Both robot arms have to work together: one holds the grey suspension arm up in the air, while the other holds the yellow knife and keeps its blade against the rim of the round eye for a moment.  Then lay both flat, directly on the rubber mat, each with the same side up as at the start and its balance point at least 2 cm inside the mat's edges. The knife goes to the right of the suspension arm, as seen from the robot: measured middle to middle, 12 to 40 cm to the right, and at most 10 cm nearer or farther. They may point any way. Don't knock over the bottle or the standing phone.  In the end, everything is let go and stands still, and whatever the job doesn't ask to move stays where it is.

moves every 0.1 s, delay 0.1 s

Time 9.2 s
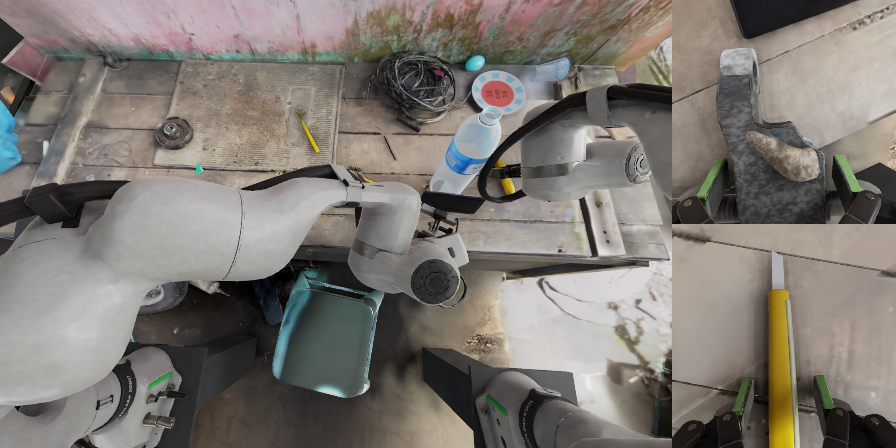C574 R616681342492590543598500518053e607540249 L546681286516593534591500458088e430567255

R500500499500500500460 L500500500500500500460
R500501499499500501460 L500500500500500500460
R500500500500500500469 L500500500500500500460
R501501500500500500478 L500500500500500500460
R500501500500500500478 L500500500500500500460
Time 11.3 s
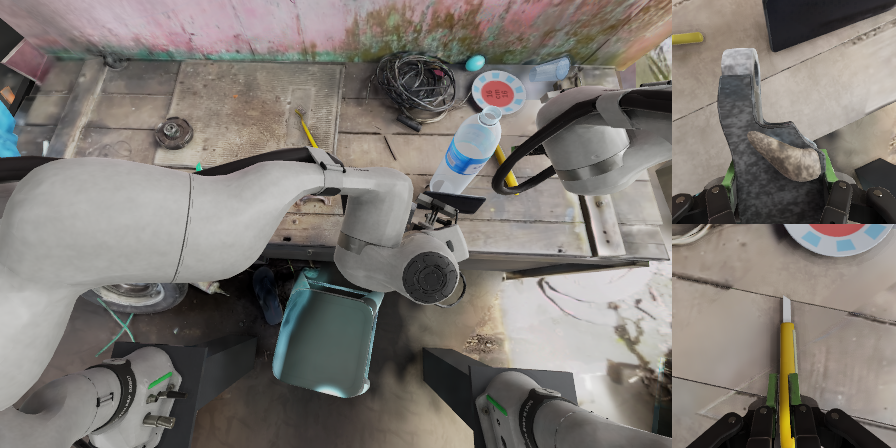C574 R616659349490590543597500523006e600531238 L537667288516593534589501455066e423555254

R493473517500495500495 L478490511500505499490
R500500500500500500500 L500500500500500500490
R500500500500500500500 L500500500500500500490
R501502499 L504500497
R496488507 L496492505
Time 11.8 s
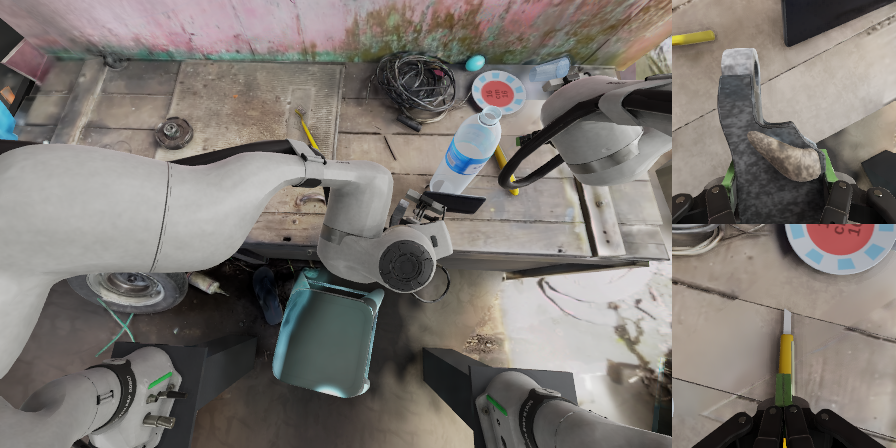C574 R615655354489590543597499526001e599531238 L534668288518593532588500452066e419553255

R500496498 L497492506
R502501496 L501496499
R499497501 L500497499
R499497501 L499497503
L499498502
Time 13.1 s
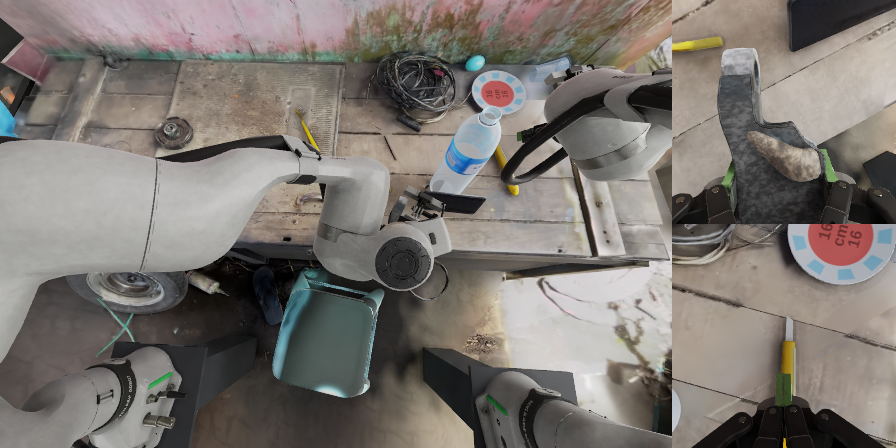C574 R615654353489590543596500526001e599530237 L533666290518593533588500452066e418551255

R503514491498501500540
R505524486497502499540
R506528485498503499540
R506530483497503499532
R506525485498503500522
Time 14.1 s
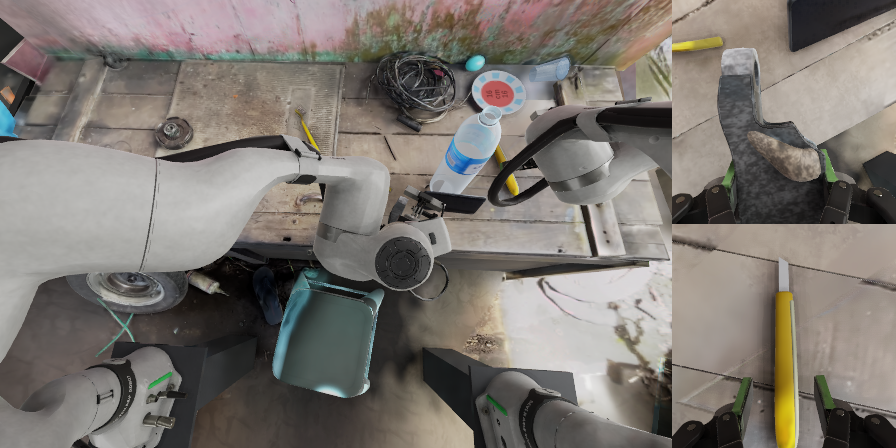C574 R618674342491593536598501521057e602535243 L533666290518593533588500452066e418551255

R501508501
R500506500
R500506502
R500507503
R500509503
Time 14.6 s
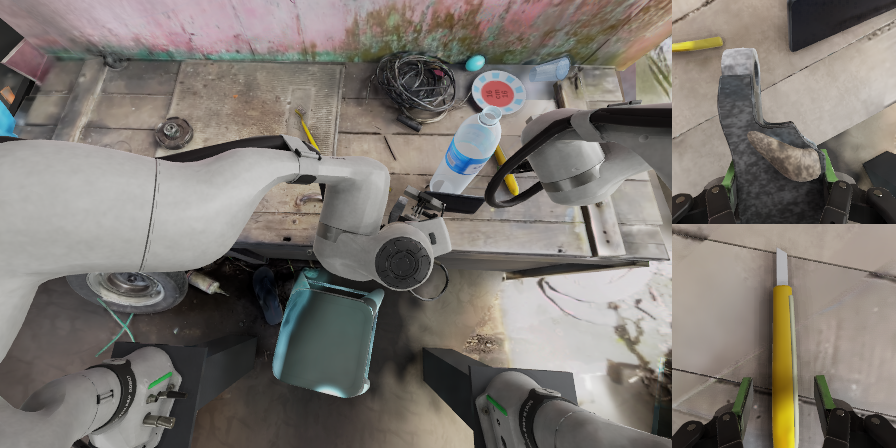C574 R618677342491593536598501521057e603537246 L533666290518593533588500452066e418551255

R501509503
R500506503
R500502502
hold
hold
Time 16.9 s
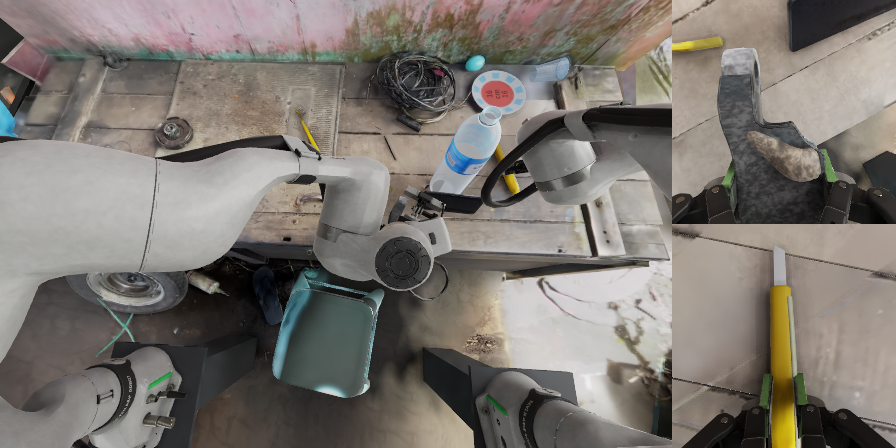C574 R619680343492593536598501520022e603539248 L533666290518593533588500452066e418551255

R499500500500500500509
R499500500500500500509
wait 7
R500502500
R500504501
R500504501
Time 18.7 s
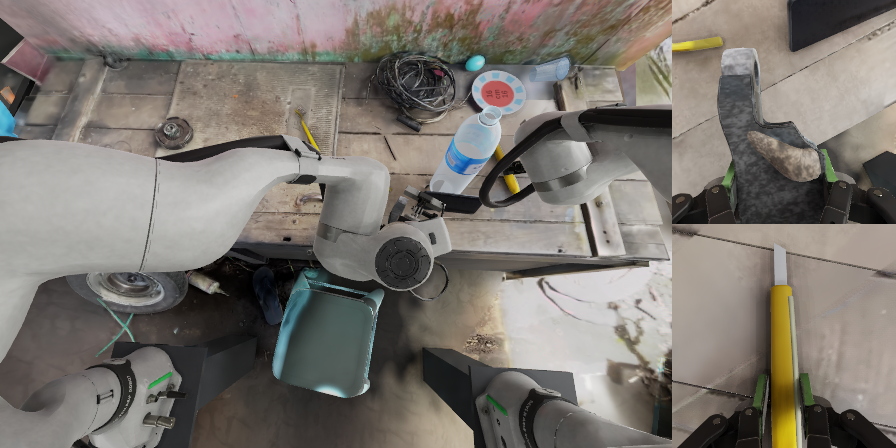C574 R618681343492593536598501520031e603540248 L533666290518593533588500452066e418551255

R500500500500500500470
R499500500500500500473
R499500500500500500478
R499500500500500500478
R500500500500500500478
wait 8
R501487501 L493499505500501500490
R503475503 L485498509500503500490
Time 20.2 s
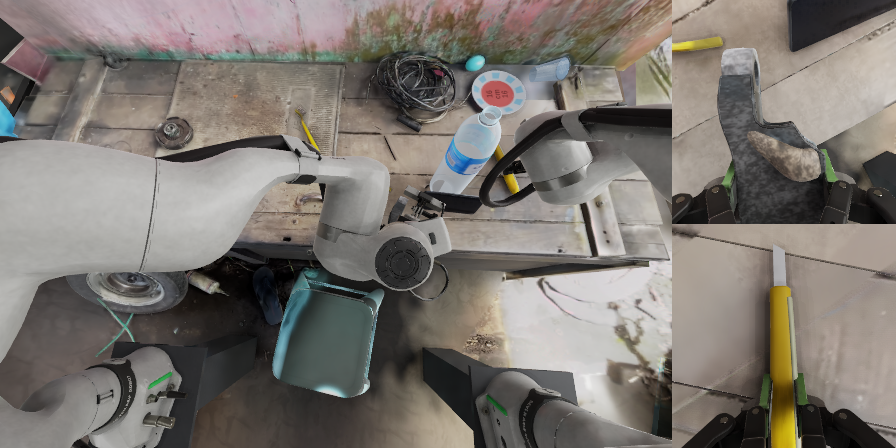C574 R619680343492593536598500520023e602538247 L533666290518593533587500451066e417551255

R501463506 L479497513500504500490
R499463507 L478497513499504500490
R499469508499499500490 L481498510499504500490
R497471512499497500490 L482497509500504500490
R496470516500495500490 L480497510500504500490
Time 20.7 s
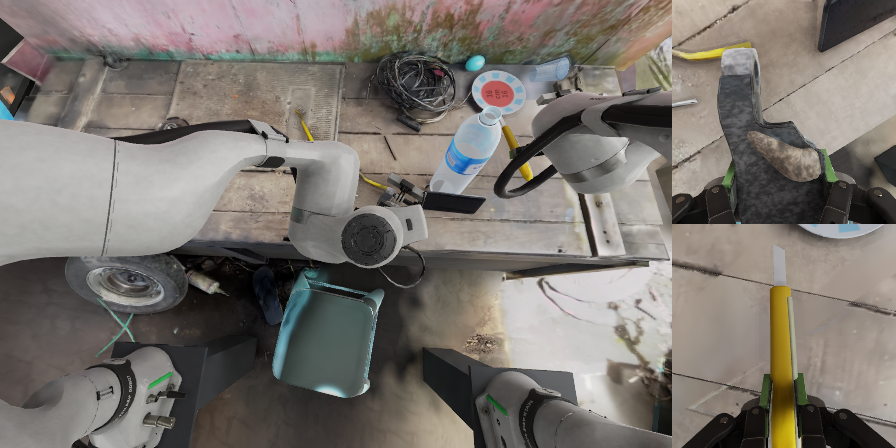C574 R618663348491593536597501523023e599532240 L522665297520593531584500445066e410547257

R494470517500495500490 L481497510500504499490
R492473517500496500490 L481497511499504499490
R491473518500495500490 L481498511499504500490
R490474519500495500490 L482497510500504500490
R487476517499496500490 L482496509500504500490
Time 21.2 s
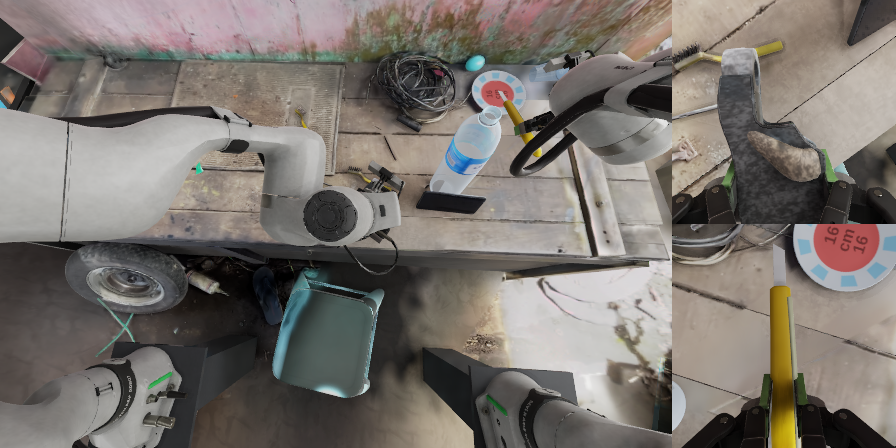C574 R613648358487592536595501532023e598530238 L512663304523593530579500439066e403543257

R483477517499495500490 L480496509500504500490
R480479517500495500490 L481497511500504500490
R478482516500496500490 L482497511499504499490
R475487514500495500490 L482497510499504499490
R473488514500495500490 L481496510499504499490
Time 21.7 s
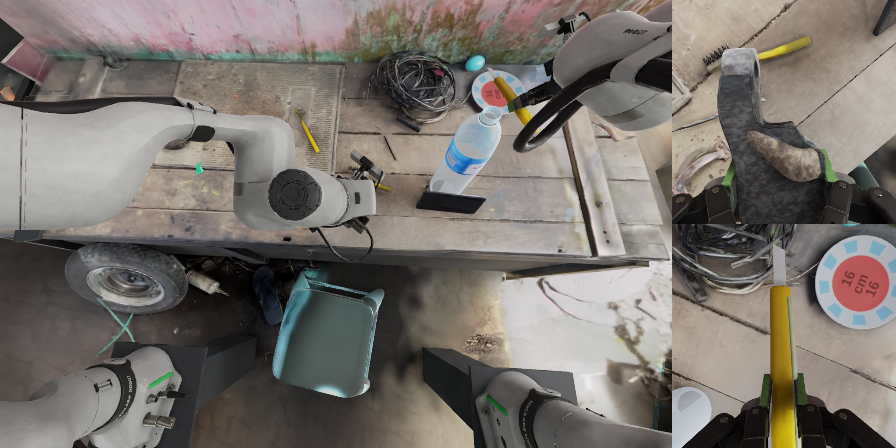C574 R601638366483592535591502541023e596531238 L502662309525593528575500433066e396540258

R473489514500496500490 L481496510500504500490
R473490512500496500490 L482497510500504500490
R470491512500496500490 L483497510500504499490
R471491511500496500490 L482496510499504499490
R471491511500495499490 L481496510499504500490
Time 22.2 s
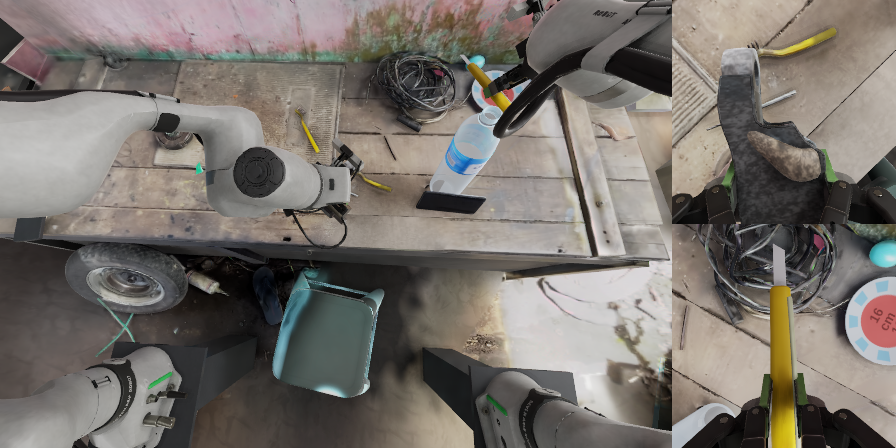C574 R586633372479592533587502549022e593533240 L491661316527593526570500428066e388538258

R471492511500496500490 L483496510500504500490
R470493509500496500490 L483496510500504499490
R470494508500495500490 L482497510499504499490
R470494507500495500490 L481496511499504499490
R469496506500496500490 L483496511500504499490
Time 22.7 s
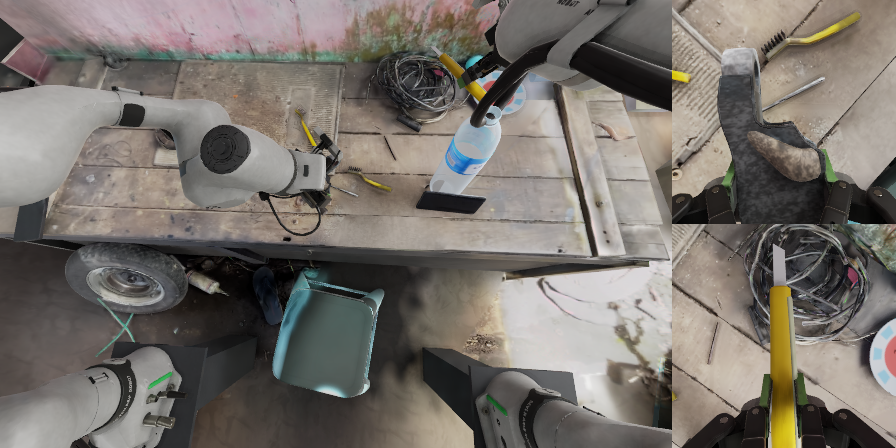C574 R568630376475592532582502557022e589535243 L480659322528593524564500424066e381537258

R469497505501496499490 L484496510500504499490
R468497504501496499490 L484497509499504499490
R468497502500496500490 L483496511499504499490
R469499501500495500490 L483497511499504499490
R470500500500495500490 L484497511500504499490
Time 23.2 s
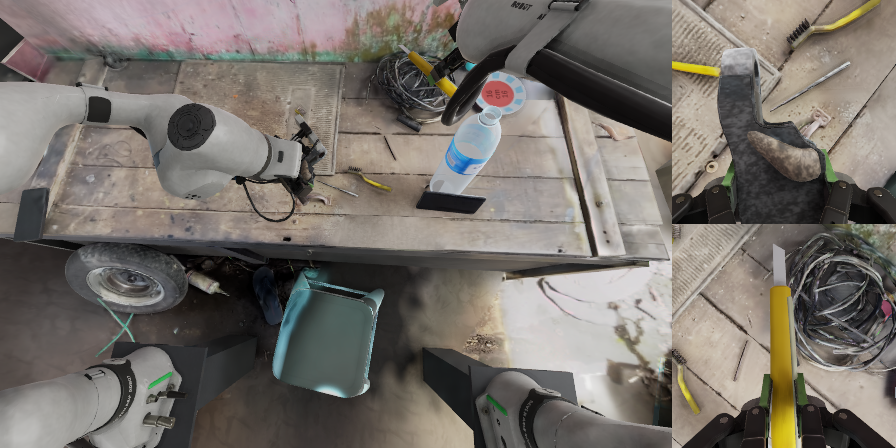C574 R551629377472591530576502565022e585538245 L470658328530593522559500419066e372537259

R468501498501496500490 L484496510500504499490
R468502497501496500490 L483496511499504499490
R469502497501496499490 L484496511499504499490
R469503497500496499490 L484496512499504499490
R469503496500496500490 L484496511500504499490
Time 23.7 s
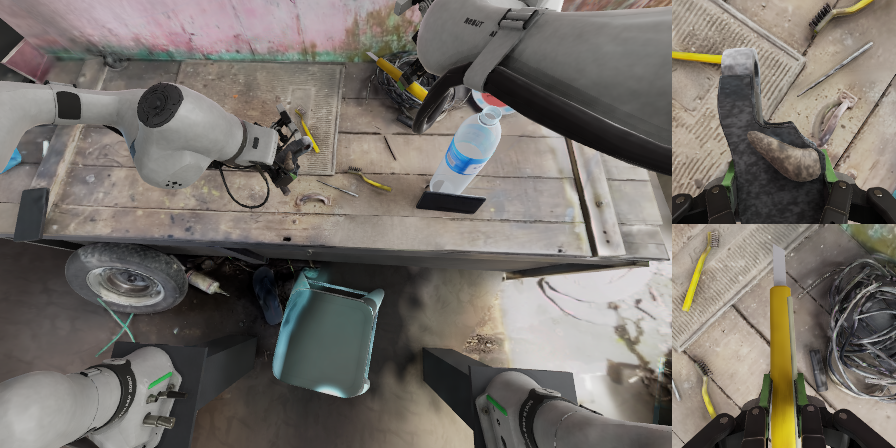C574 R533631375470591528570502571022e581540246 L460657334531593520553500415066e363539259

R470503495500496500490 L485496511500504499490
R470503495501496500490 L483496512500504499490
R468503496501496500490 L484496511499504499490
R468503496501496500490 L484495512499503499490
R469503496500496500490 L484495512499504499490
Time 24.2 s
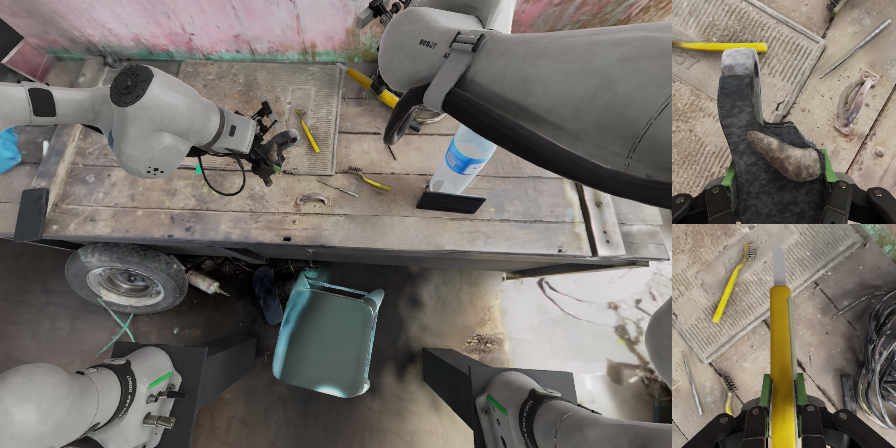C574 R516633372467591525564502577022e576543247 L450656340532593518547500412066e355541259

R469503496500496500490 L484495512500504499490
R470503496500496500490 L485495512500504498490
R469503496501496500490 L484495512500504499490
R468503496501495500490 L484495512499504499490
R469503496501496500490 L484495512499504499490
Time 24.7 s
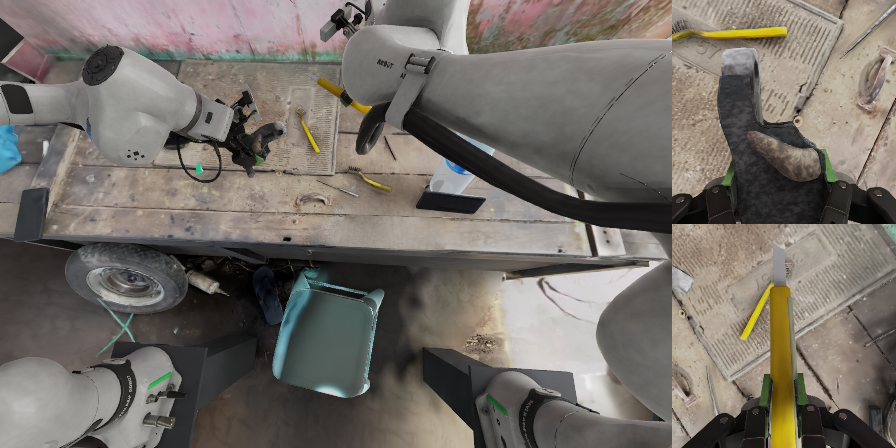C574 R498636368464590523556502583022e570548249 L440654346533593515540500408066e348544259

R469503496500496499490 L484495512499504499490
R469503496500496499490 L484495512499504499490
R468502496500496500490 L485494513500504499490
R469503497501496500490 L484494513500504498490
R469503496501495500490 L483496512500504498490
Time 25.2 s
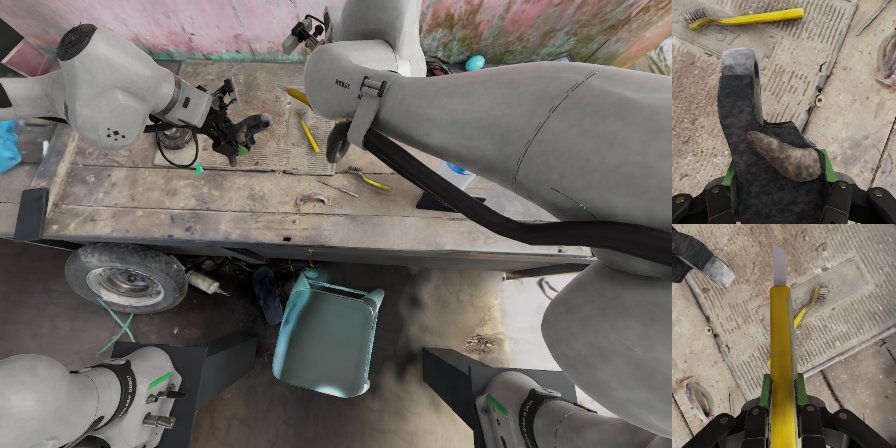C574 R481638365462590520549501587022e564555251 L430653352534593512534500406066e342547259

R468502496501496500490 L483496512500504498490
R472502497500497500490 L486495511499503499490
R478502499500497500490 L490495509499503499490
R483501499 L493495508
R486500500501498500490 L494496506500501499490
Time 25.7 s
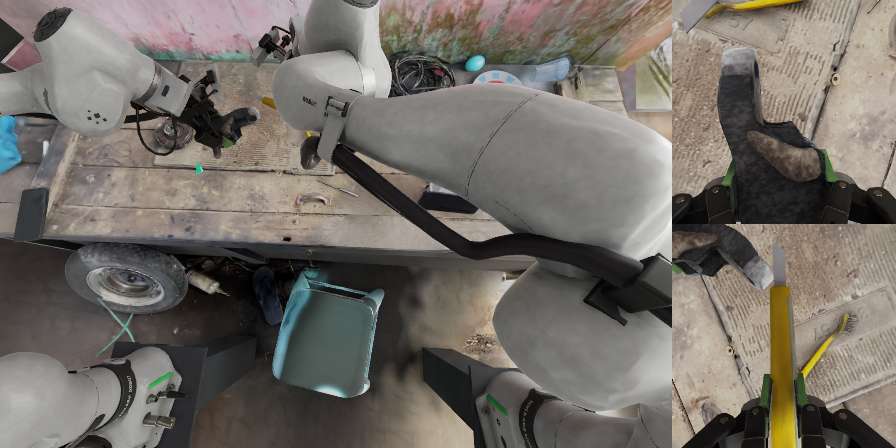C574 R467640362460590517543502590022e559563253 L422652357535593510528500404066e338550259

R489500499 L495497504
R492499500 L497497504500502499490
R494499501500499499490 L498497504
R494499501 L498497503
R493500501 L498497503
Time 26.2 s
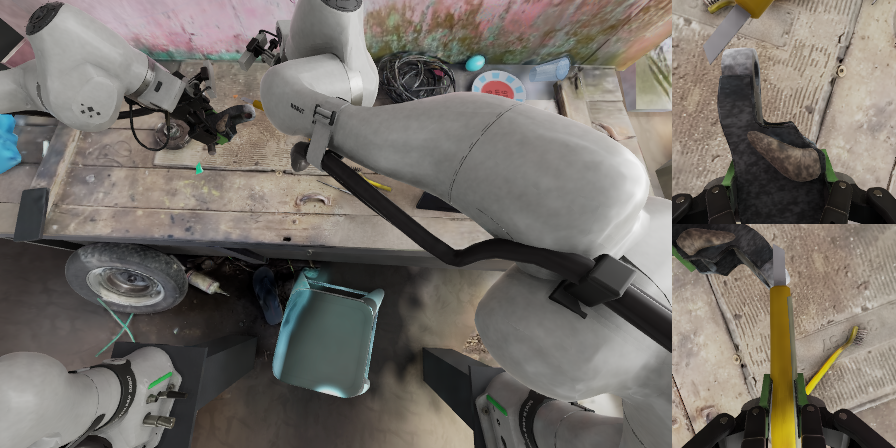C574 R462640361460590516540501592022e556567253 L419652359535593510526500404066e337551259

R494500501500500500490 L498497503500501499490
R494499500 L498497503
R497498501 L499497503
L501497501
R502499502 L503498501
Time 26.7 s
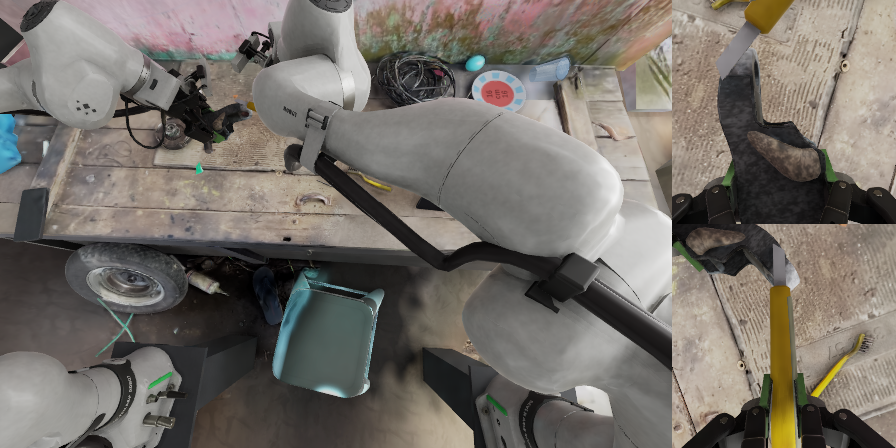C574 R459641361460590516539501592022e555570254 L417651360535593509525500403066e336551259

R502499502 L503498500
R502499502 L502498501
L502498501
L501498501
hold
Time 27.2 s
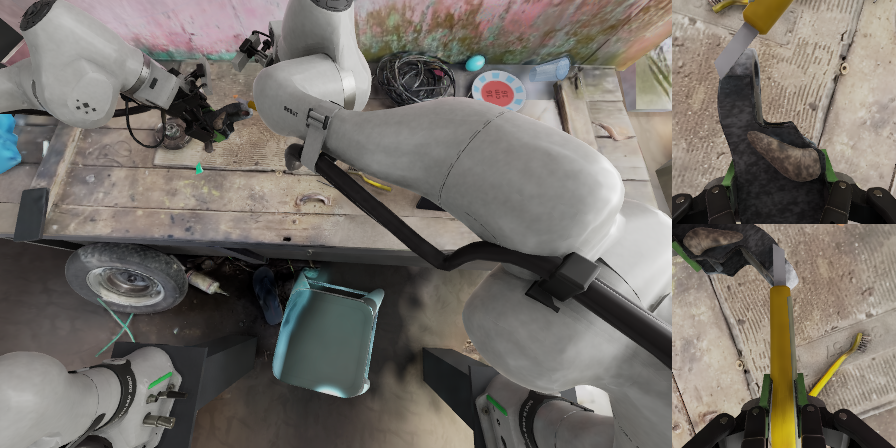C574 R460641361460590516540501592022e555570254 L418651360536593509525500403066e336551259

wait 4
R501504501
R501508502
R501507502
R499505502
R500504501
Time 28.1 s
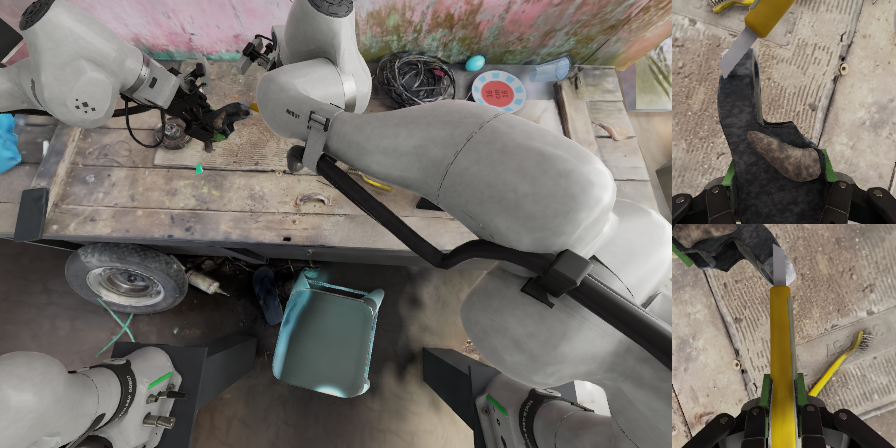C574 R460643362460590516540501592022e555571254 L418651360536593509525500403066e336552259

R500506501
R500506501
R499505501
R500504500
R500504500
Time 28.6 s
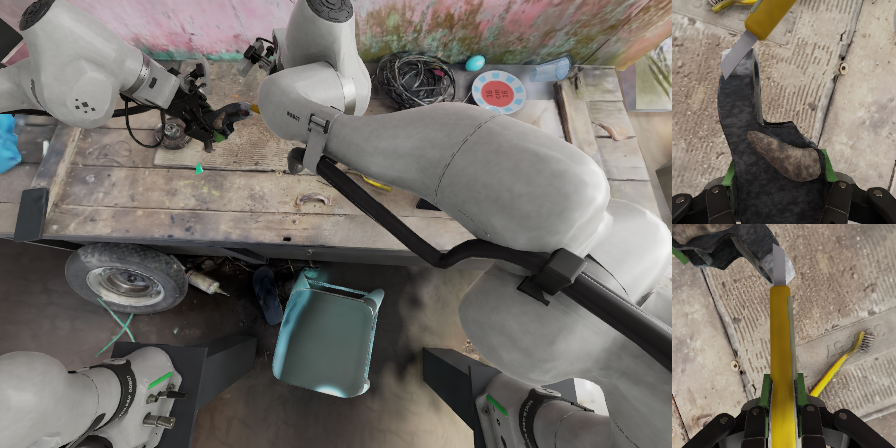C574 R460645362460590516540501592022e555572255 L418651360536593509525500403066e336552259

R500503500
R500503500
R500503500
R500503500
hold
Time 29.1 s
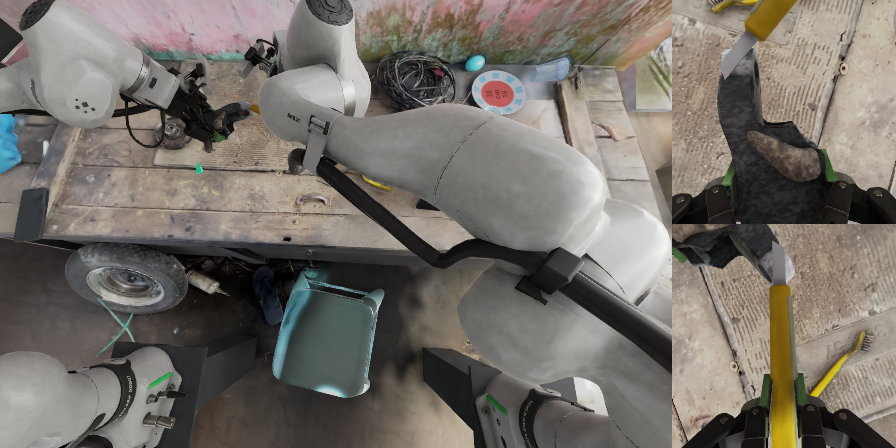C574 R460646362460590516540501592022e555571254 L418651360536593509525500403066e335552259

hold
hold
R500501500
R500501500
R500501500
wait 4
R506498496 L493502499
R513496493 L486504497
R511508492499504498490 L480513500
R504521494498507497490 L481521502
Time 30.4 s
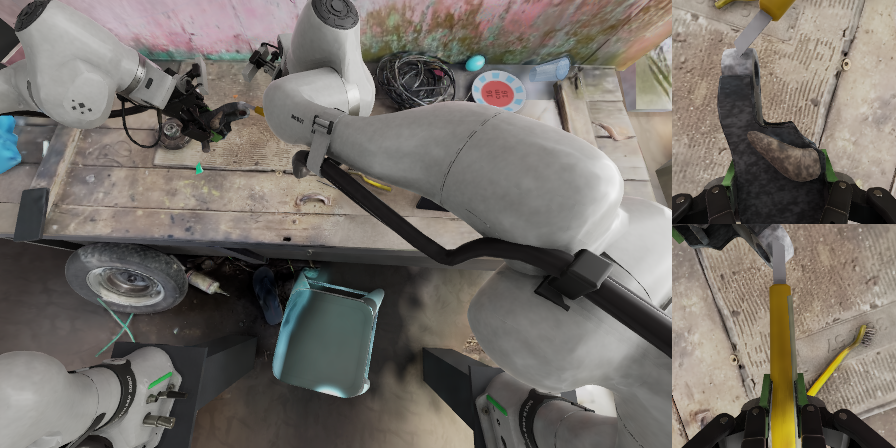C574 R464647360461591516541502591022e555570254 L413652360536593510526500403066e334553259

R495534497499508495490 L488527509
R495533500499508495490 L492528512
R496527501499508496490 L492527514
R498526500498508496490 L491526512
R497527500499508496490 L492527510
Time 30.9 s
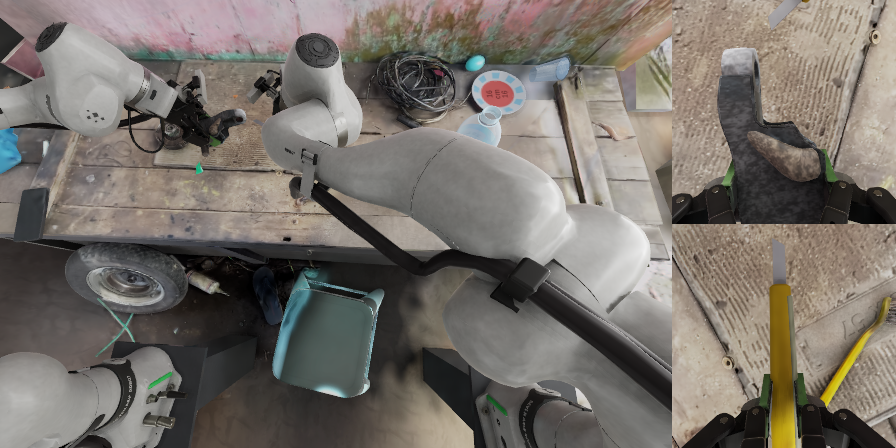C574 R462665358470594517554502584022e551577253 L408665366536593510526500403066e333559263

R496524500499507496490 L494525508
R498515501499505497490 L496519505
R500511502 L497515503
R500509503 L497514501
R499510501 L499514500
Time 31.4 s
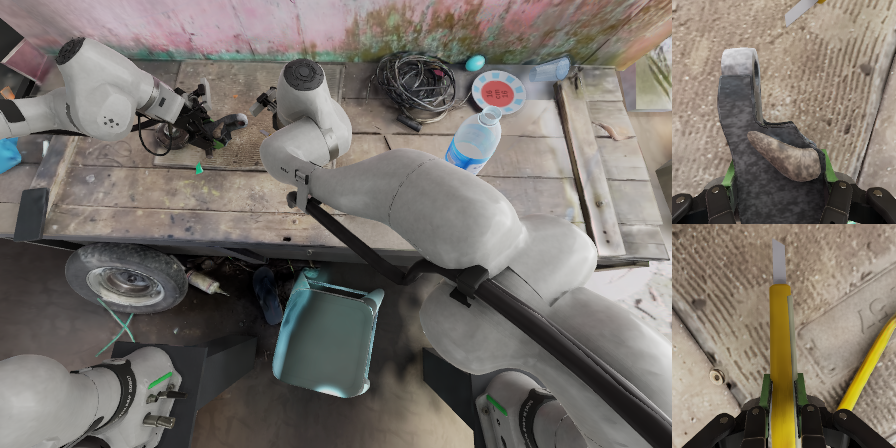C574 R462675357475596516559502580022e548586254 L406674369536593510526500403066e334565267

R498508502 L499512500
R499504501 L499509500
R499503502 L498508499
R500504502 L499509499
R499505502 L499510498
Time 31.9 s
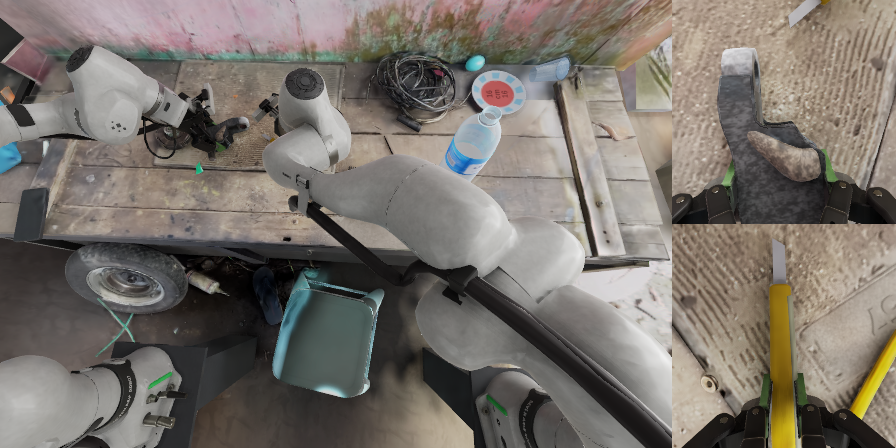C574 R461679357475595517559501580022e548589254 L405678369537593510526500403066e334567268

R499505502 L500510499
R499503501 L500507499
R500503501 L500504499
R500503501 L499503498
R500503501 L499503497
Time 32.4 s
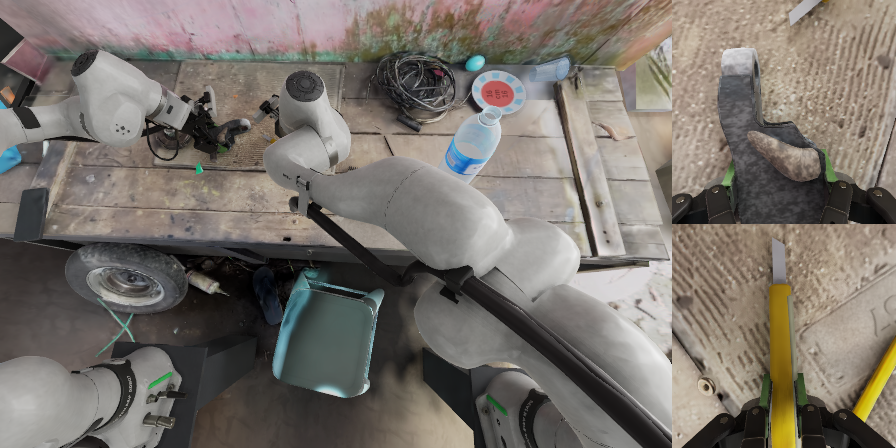C574 R461680357475595517559501580023e548590254 L406680369536593510526500403066e335568269

R500503501 L499502498
R500503501 L499502498
R500503501 L499502498
R500503501 L499502498
R500503501 L499502498
R500503501 L499502498
R500503501 L499502498
R500502501500501500524 L499501498499500500525
R500501501500500500524 L499501498500500500525
R500501501500500500524 L499500498500500500525
R500500500500500500515 L500500500500500500518
R500500500500500500505 L500500500500500500508
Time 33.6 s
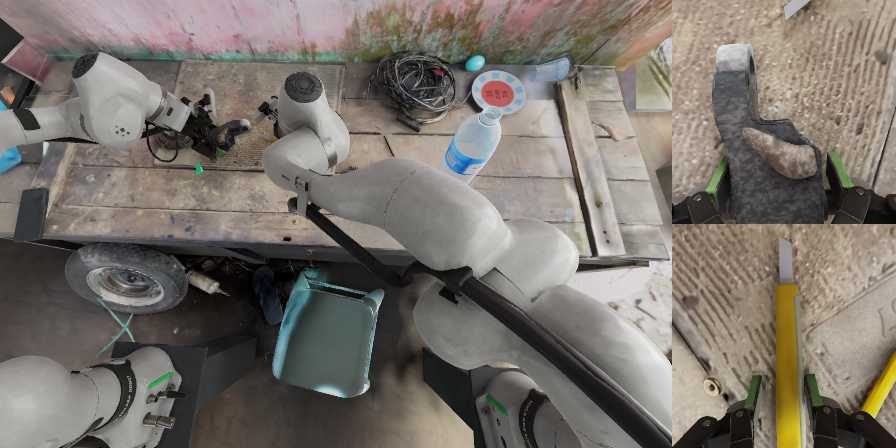C574 R461680356475596516560502580047e548590254 L405680368536593509525500403091e334568268

R498499498
R498499498
hold
hold
hold
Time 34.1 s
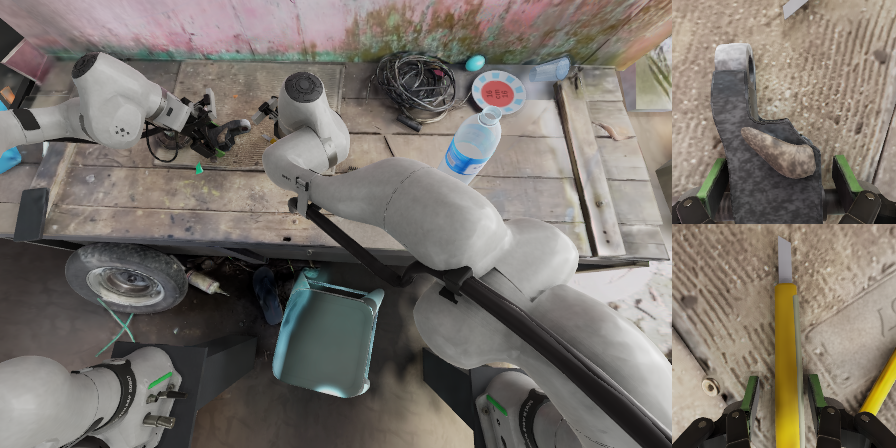C574 R460680356475596516559502580047e548590254 L405681368536593509525500403091e334568268

hold
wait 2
R500489501 L500489500
R501478501 L500478500
R501460500 L500460499
R502452499 L499451497
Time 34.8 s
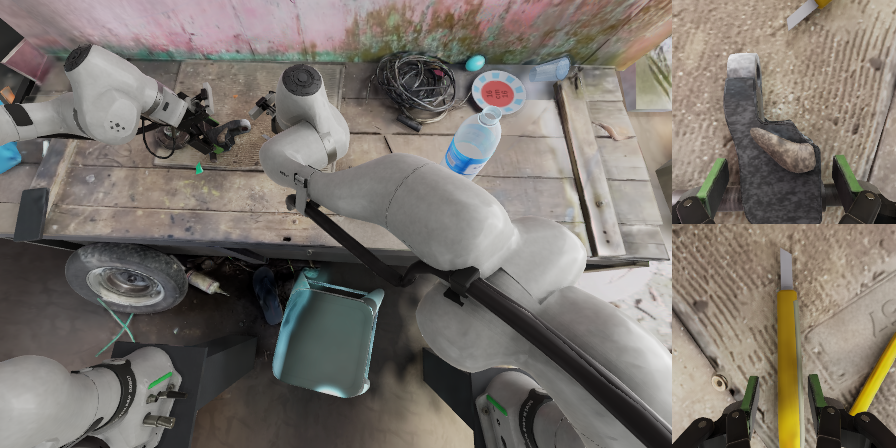C574 R460671356475595516559502580047e548586253 L405672369536593510526500403091e335564266

R502455499 L499453497
R502464500 L499462496
R501485501 L500482497
R501497501 L500496498
R501504501 L500503499
